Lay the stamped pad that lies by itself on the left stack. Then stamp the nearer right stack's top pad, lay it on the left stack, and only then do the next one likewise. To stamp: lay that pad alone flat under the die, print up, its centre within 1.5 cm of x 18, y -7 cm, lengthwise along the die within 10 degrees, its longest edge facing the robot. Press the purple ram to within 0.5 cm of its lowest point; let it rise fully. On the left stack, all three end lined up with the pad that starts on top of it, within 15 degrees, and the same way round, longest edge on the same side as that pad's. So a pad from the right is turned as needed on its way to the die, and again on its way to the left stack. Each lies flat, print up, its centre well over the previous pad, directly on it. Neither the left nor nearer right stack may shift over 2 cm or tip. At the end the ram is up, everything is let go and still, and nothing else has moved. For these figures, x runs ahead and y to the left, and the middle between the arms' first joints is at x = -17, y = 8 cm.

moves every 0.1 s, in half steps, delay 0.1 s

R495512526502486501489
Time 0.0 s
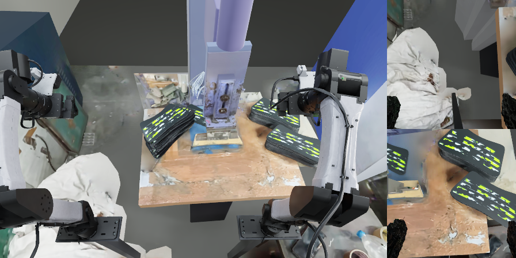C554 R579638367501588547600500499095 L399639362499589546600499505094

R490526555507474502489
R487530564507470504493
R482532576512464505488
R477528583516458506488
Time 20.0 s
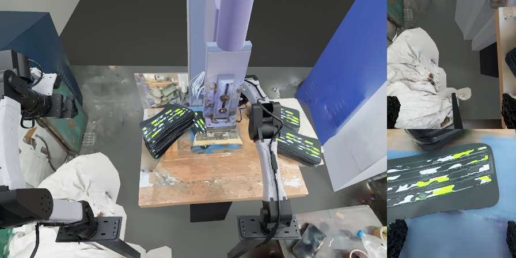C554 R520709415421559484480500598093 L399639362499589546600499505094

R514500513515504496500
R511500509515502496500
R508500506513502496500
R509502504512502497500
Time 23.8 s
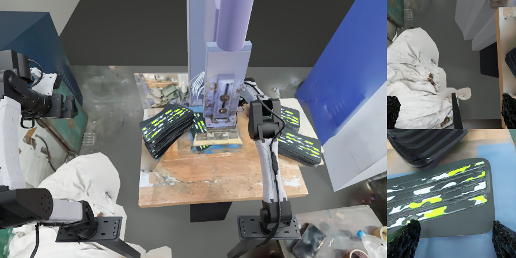C554 R514708414418556486492512599066 L399639362499589546600499505094

R470480535501514520500
R470482535501514520500
R473484530500512521500
R480484524500510516500
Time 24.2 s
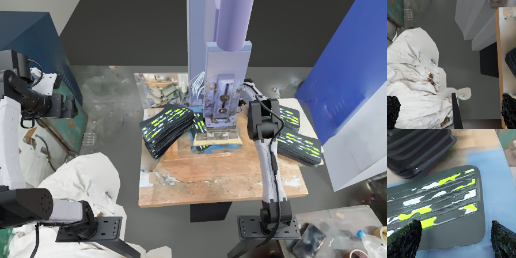C554 R512708416416553489495513599066 L399639362499589546600499505094

R483484521502508514500
R486484518502506514500
R490484515501506512500
R490486515503504510500
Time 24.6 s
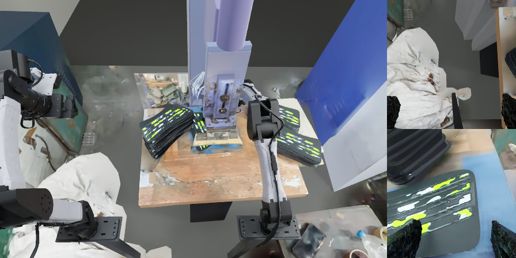C554 R511708417415552491497513599066 L399639362499589546600499505094

R491486513503504510500
R492484515503504510500
R492484515503504510500
R491486513503504510500
R491486513503504510500
R491486513503504510500
R492486515503504510500
R492486515503504510500
R491486513503504510500
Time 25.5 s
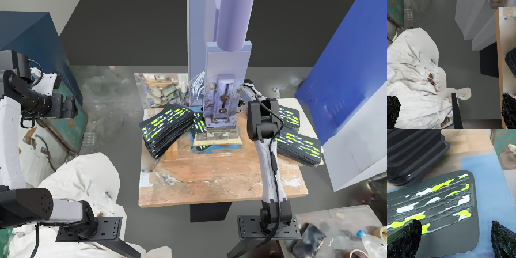C554 R510708417415551491498514599066 L399639362499589546600499505094

R493486512503504510500
R495486512505504509500
R495486512504502507500
R496486509504502505500
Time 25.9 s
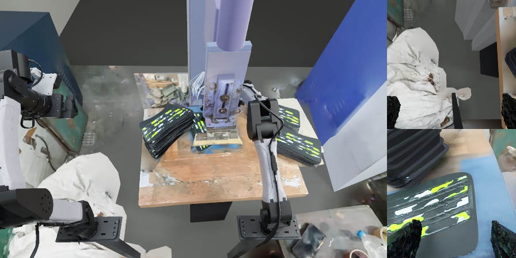C554 R510708418414550491498513599066 L399639362499589546600499505094

R496486509504502505500
R496486509504502505500
R493486506
R490486503503500503500
R489486499
R490486494502498499500
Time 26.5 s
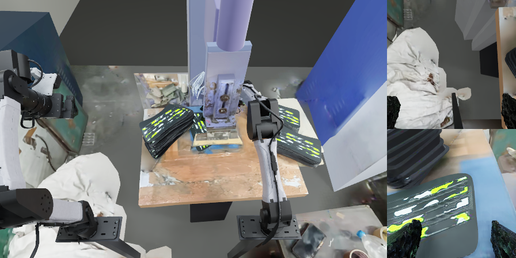C554 R510708418413549491498513599066 L399639362499589546600499505094

R493486490501496498500
R498486486503494495500
R507486479500492494495
R514486475500490492495
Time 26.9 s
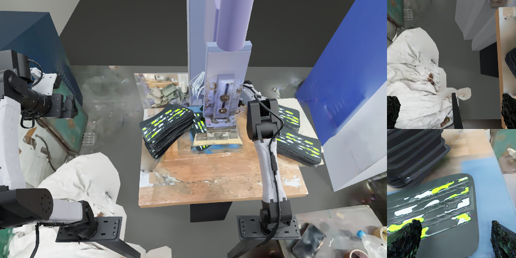C554 R510709417414549491496511599064 L399639362499589546600499505094

R521486471497490490500
R526486474498490492500
R527486476498490492500
R529486477498492492500
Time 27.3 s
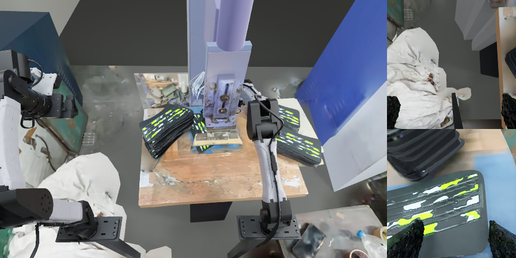C554 R511708413416553486491512599062 L399639362499589546600499505094

R523486485499494496500
R522486488499494498493
R524486489499494496493
R523486492
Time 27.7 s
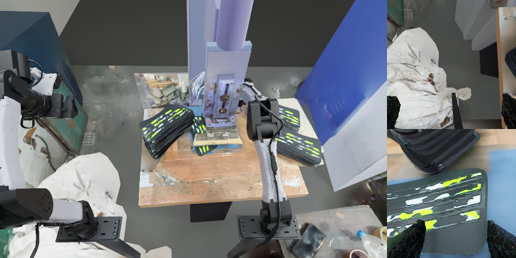C554 R513708410419556481486514598058 L399639362499589546600499505094

R523486492499496498500
R525486491501496498500
R525486491499496496500
R524486496
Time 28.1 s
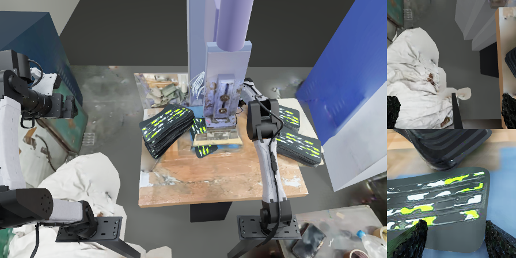C554 R514709408421557478483514598056 L399639362499589546600499505094

R520486499
R518486503
R517486508
R515486508
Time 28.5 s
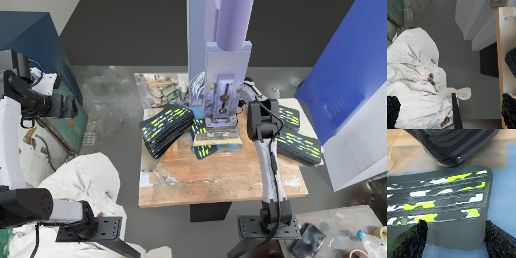C554 R515708406422558476481515597056 L399639362499589546600499505094

R515486508
R515486508
R513486509
R513486509
R515486508
R515486510
R513486511
R513486511
R513486511
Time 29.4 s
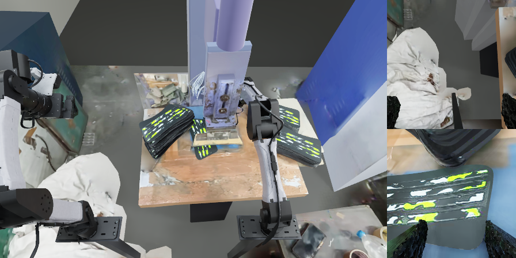C554 R515708406423558476481515597056 L399639362499589546600499505094

R513486511
R513486511
R511486509503504503500
R507486509503504503500
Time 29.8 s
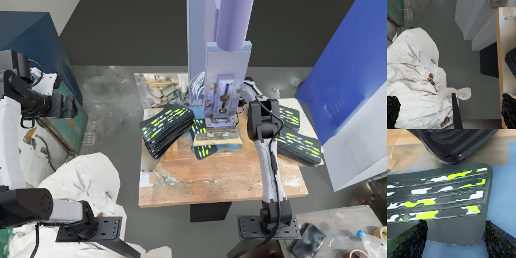C554 R516708406423559476482516597056 L399639362499589546600499505094

R502488506
R497488505
R497488503
R497488503
R497488503
R497488503
R497488503
R490488507505502505500
R482490509506504507500
R478492510506506507500
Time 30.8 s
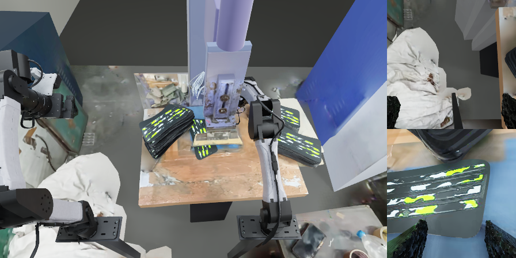C554 R517708407422559476483516597056 L399639362499589546600499505094

R476492511507506509500
R480494512507506504495
R482494509509504502495
R487496499508500500494
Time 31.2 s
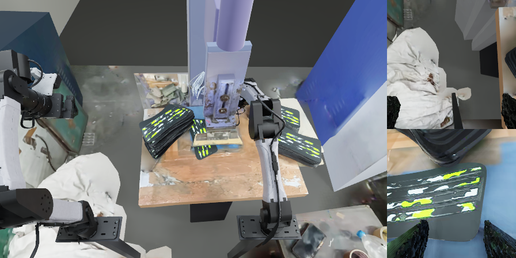C554 R516708408420556479485515598051 L399639362499589546600499505094

R489496491506498498500
R493496481503494495493
R497496474502492493494
R502496468502488491492
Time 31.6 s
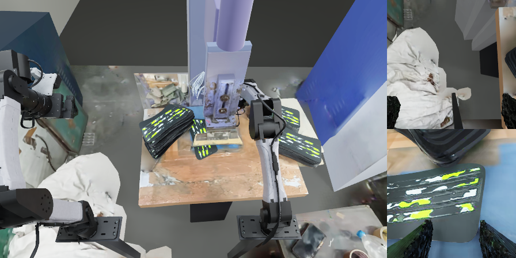C554 R516709407419555479484514598045 L399639362499589546600499505094

R504496462499488490495
R503496466497490490500
R504494462495490489494
R503494460493488490494
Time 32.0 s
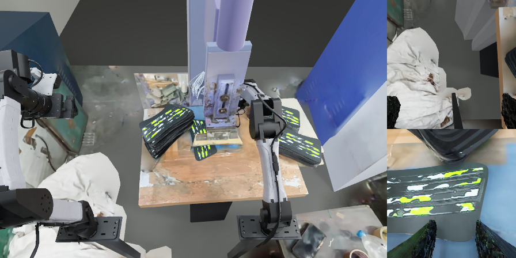C554 R516709406420556478481512598038 L399639362499589546600499505094

R503494458491488490500
R503494458491488490494
R501494458491488490494
R499494461493488490500
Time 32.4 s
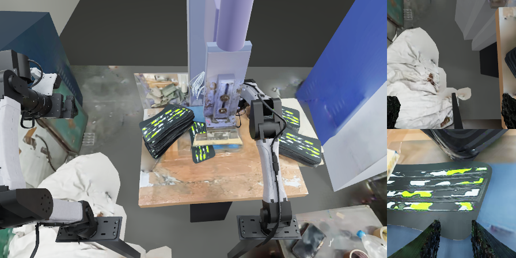C554 R518709403422557474478514596029 L399639362499589546600499505094

R499496467493490490500
R496494472495492491500
R496494476496494493500
R494494479496494493500
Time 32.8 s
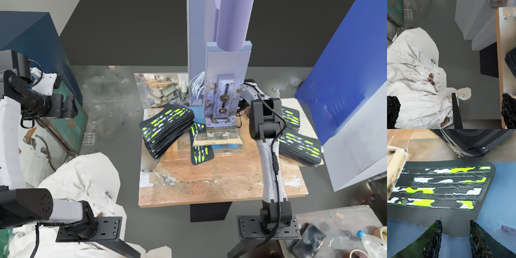C554 R518709401423558472476516596029 L399639362499589546600499505094

R494494479496494493500
R494494479496494493500
R494494479496494493500
R494494479498494492500
R496486485498494492500
R495478491498494492500
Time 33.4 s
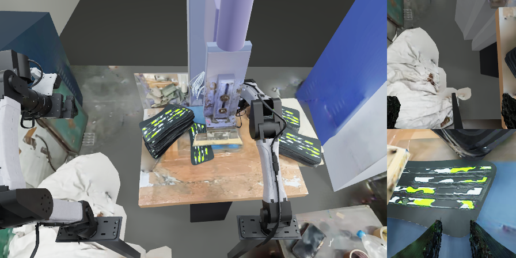C554 R518709401424558471476516596029 L399639362499589546600499505094

R496472499498494494500
R492470508
R487480512503500503494
R484490511506502507494
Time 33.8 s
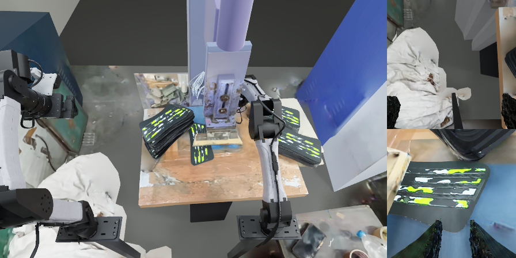C554 R519706403426561471475516596028 L399639362499589546600499505094

R478492519511506509490
R471492529516508514493
R473488528516508514500
R466476534521508517493
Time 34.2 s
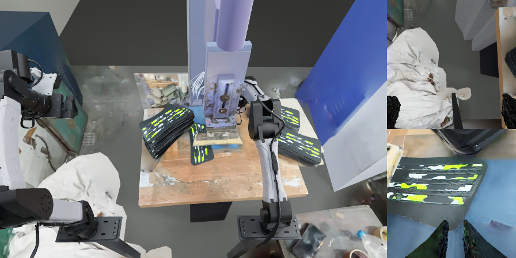C554 R519709404425561473477514596017 L399639362499589546600499505094

R464468535524510518493
R468468534525508516500
R470472533528506513500
R468476536531504514500
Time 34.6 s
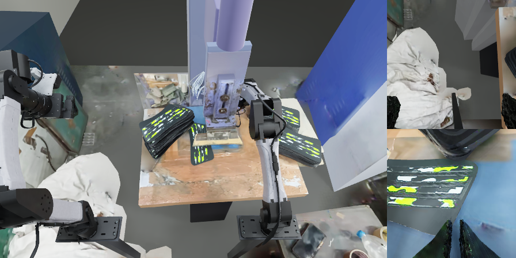C554 R517709406422558478480510597011 L399639362499589546600499505094

R469478531530502512500
R473482528527502509490
R475488523526500505490
R478490517522500504500
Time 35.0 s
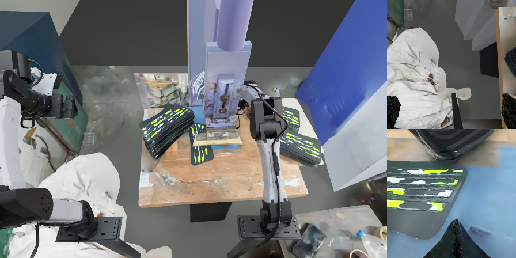C554 R516709408419556483481503598001 L399639362499589546600499505094

R480492516519500503500
R481492516517498501500
R481492516516498500500
R483492513515498500500
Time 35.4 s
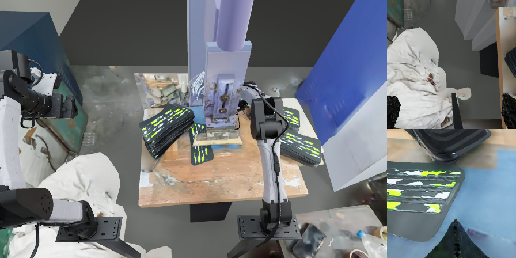C554 R515709408418555485482500598000 L399639362499589546600499505094

R483492513515498500500
R483492513515498500500
R483492513515498500500
R483492513514498498500
R485492513514498498500
R486492510512500499500
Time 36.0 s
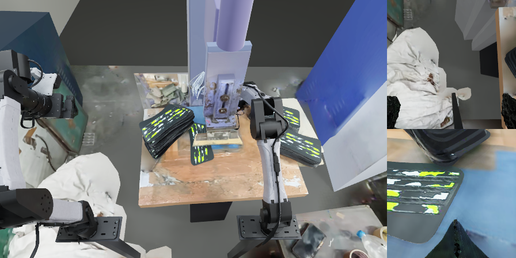C554 R515709409418555485481499598000 L399639362499589546600499505094

R486492510512500499500
R486492508512498499516
R485492504511498501516
R485492500511498501528
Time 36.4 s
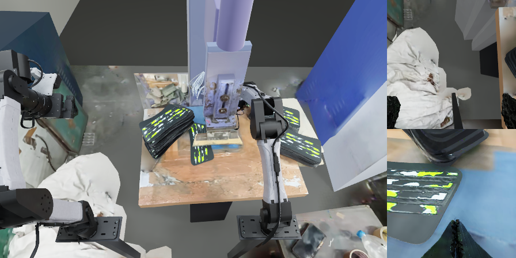C554 R515709410418555486482497598009 L399639362499589546600499505094

R486492494506498500517
R489492491504496499524
R489492491504496499516
R490492488501496498525
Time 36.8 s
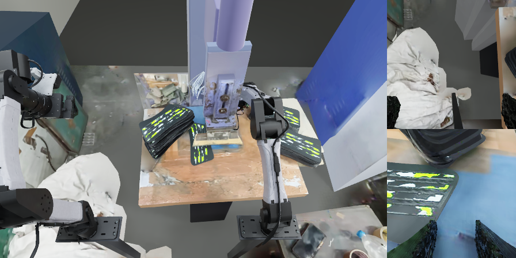C554 R514709410417554488482495598042 L399639362499589546600499505094

R492492488501494498517
R491494484501492498525
R493494481503492497517
R492494479503490497524
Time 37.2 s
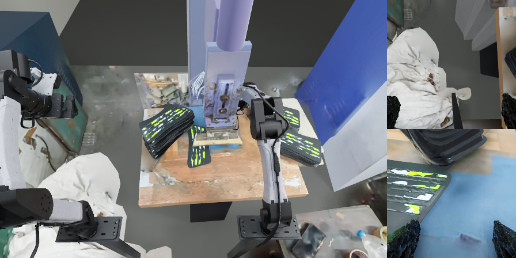C554 R514709409417554487481495598078 L399639362499589546600499505094

R494494477503488497516
R494494479503490497509
R493494483503490497500
R492494488503492497500
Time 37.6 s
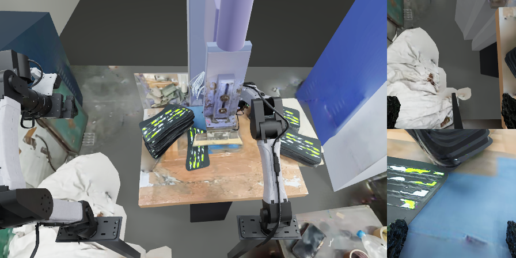C554 R514709408417554485479495598093 L399639362499589546600499505094

R491494490503494497500
R492494492504494499500
R492494494504494499500
R492494494504494499500
R492494494504494499500
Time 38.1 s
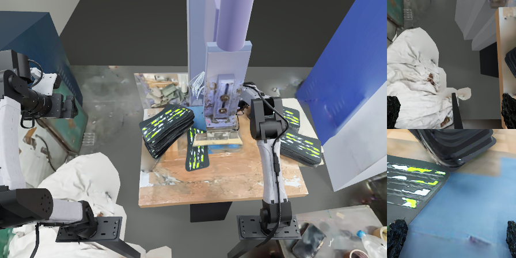C554 R514709407418554484478495597093 L399639362499589546600499505094

R491494496504496499500
R491494496
R491494496
R491494496
R491494496
R491494496
R491494496
R491494496
R496486501504498501496 L520512499506514507495
R500478506 L540526495511528511495
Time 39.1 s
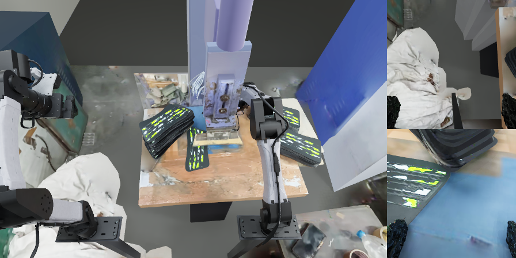C554 R514709407418554484478496597093 L400640362499589546600499504093

R509468510503500503491 L557534495517540518491
R519460516503502503493 L558524499527546522494
R540456516500512500479 L556516507532546524491
R556456514496520493482 L553518510532546524494
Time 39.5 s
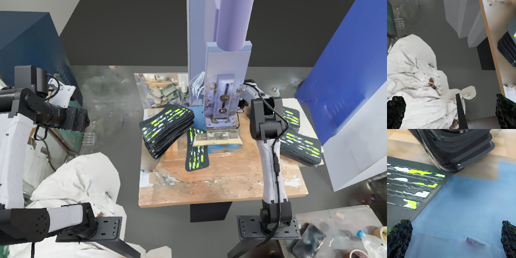C554 R514706408419556484476494597080 L410647359505587549599503484082

R581452515495528489473 L551518513532546524491
R594436517496532487482 L547518514532544524494
R574430519500526492490 L531506516528532519500
R570426514502528491484 L531504516528530519494
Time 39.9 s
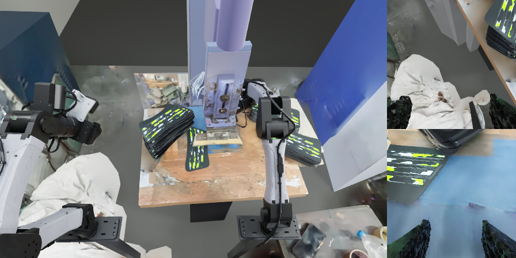C554 R527704410422562491488498599050 L420654358511582556590516460072

R572430505497530490484 L536506517528532519494
R562438499496528493492 L534508511524528518500
R570428505500532492487 L532506512523528516494
R575426502500536494487 L530504512525526516494
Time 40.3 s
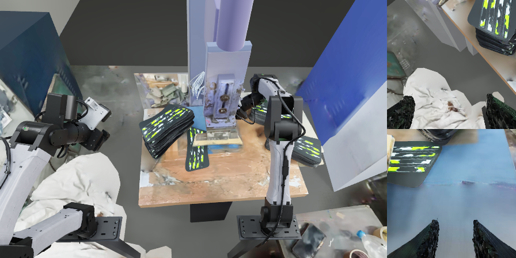C554 R535699409425566497497502600032 L425657358514579559583524449066

R579424501502538493492 L534508511525528516500
R584418502506540492487 L540510510527532515494
R585418499507542490488 L541508512527532515494
R574426498508538492494 L536506511527530515500
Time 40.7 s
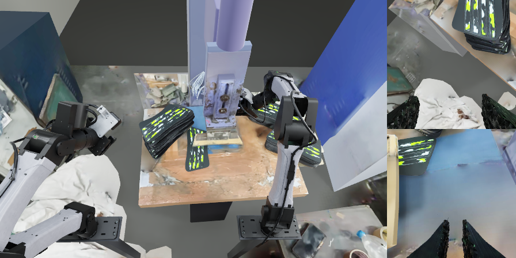C554 R548691407430571508516504599010 L432662357520576562570533437056

R562436491508544492490 L544508510530534517494
R554446485508548492490 L551512511532538518494
R544454463507550494500 L555514510530538517492
R540454456512548497500 L551508511530536517494
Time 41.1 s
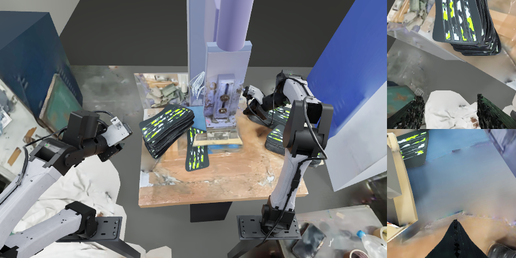C554 R554686402436575517532506594000 L439667356526573563555542428049

R534458457514542498500 L541500513528530513500
R529462457516540500500 L539500514528528511494
R527466455516538500500 L539500512528528511494
R524470446516538500500 L544502509528528511500
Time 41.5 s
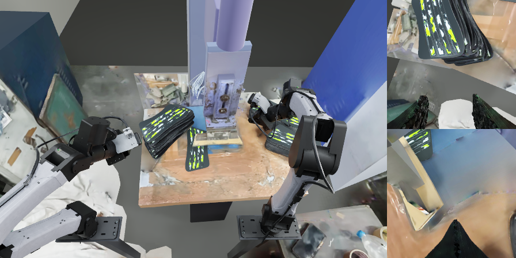C554 R558684387443577528551506586000 L447671356533570563537552423040

R523468464516532500500 L536496511523522508500
R521468463517534501500 L542500509525526508494
R520472459517538501500 L551508511526530511494
R516478462515534502500 L548514507522528511500
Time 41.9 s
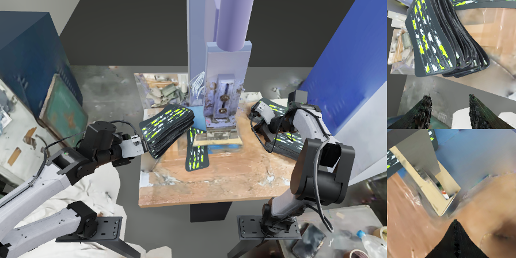C554 R559684376448577537563505578000 L453673355539567564523560423034

R497480468520530505500 L554516506522532513494
R479488470525526510500 L560514508527534513494
R482492480521520509500 L552508506524528510500
R466488491525518508500 L548510507524526510494
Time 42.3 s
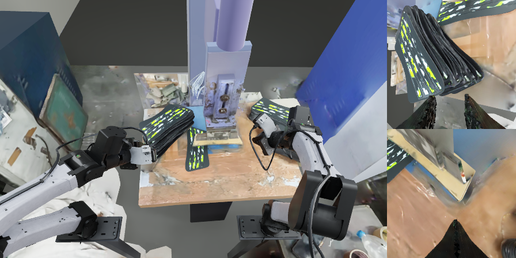C554 R557685366452576544571504571000 L460678354545566560507564424028

R455488502527518509500 L544504510525526508494
R442500491525518510500 L550510507524528510500
R439498496528520511500 L551516504524530510494
R440496508528524513500 L553514504524532510494
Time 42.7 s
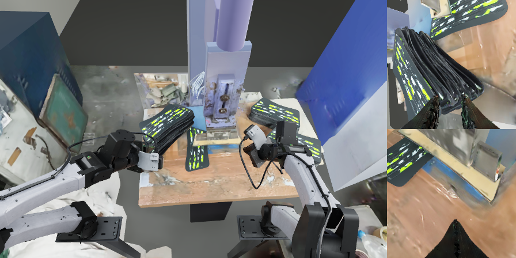C554 R547690358452573548573502569000 L468682353550565558490570429020

R439496513528526513500 L553514504523532508500
R438496523531532516500 L559516502524536510494
R438492532534536519500 L564520499526542511494
R459478540533534520500 L551514498521536507500
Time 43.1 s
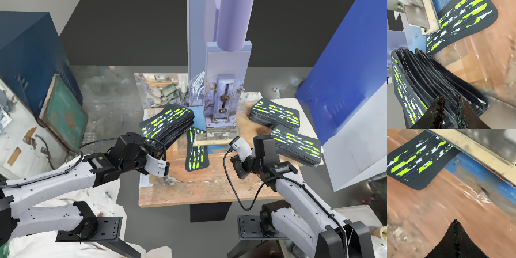C554 R534699351453572551574500567000 L475686354553565555474574438012

R467468555533532522500 L551516496521538507500
R468468563531528521500 L555518495523544508500
R458480557528520519500 L558530492524550512489
R453488555524514518500 L557534490525554514489
